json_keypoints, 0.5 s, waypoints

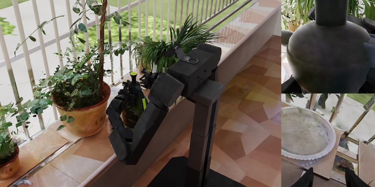R 452 -207 154, 90 12 -41, 27 -90 33, 39. L 338 4 232, 10 -99 -10, -99 -11 7, 64. Camera -594 1212 1268, 49 -67 -56, -81 -59 0
{"right": {"points": [343.9, -220.9, 203.6, 444.1, -180.1, 143.9, 460.1, -233.3, 163.7]}, "left": {"points": [326.3, 122.9, 243.9, 296.7, -0.4, 235.2, 379.7, 8.6, 229.2]}}

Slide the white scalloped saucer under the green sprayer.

{"right": {"points": [356.5, -215.1, 190.0, 451.4, -178.0, 122.7, 470.5, -212.4, 146.1]}, "left": {"points": [307.1, 179.9, 294.8, 300.8, 58.3, 289.3, 343.4, 63.7, 288.4]}}
